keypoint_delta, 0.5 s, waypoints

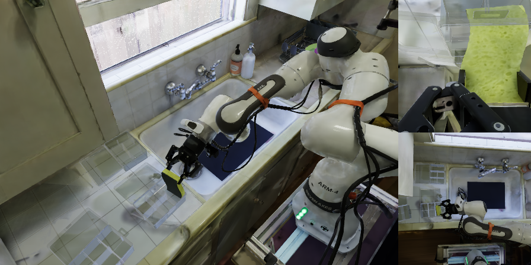R -94 755 501, -57 49 -66, 75 -2 -67, 61. Camera 868, 0 73 69, 100 0 0

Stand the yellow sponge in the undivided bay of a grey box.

R492524500524494475465497527
